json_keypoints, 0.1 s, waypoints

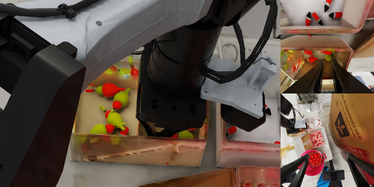R 279 -181 306, 45 -2 -89, -1 -100 1, 98. L 436 69 41, -3 9 -100, -97 -25 1, 23. Camera 0 -3 703, 57 13 -81, 30 -95 6
{"right": {"points": [224.3, -178.9, 412.8, 279.4, -121.9, 305.0, 278.0, -240.1, 306.6]}, "left": {"points": [439.3, 58.7, 160.3, 414.8, 63.6, 41.0, 456.9, 74.3, 40.7]}}

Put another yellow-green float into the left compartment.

{"right": {"points": [224.2, -178.9, 412.9, 279.3, -122.0, 305.1, 277.9, -240.2, 306.8]}, "left": {"points": [437.2, 60.5, 146.4, 413.9, 65.2, 26.9, 455.4, 75.8, 26.9]}}
